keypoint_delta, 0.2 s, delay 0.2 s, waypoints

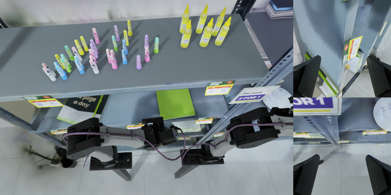R 548 708 305, -3 56 83, 100 -3 5, 87. L 2 865 320, 11 72 68, 16 67 -73, 86. Camera 931, -1 87 50, 100 1 0

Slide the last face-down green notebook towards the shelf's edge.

R500500500500500500500500500 L572547504486477555509432521
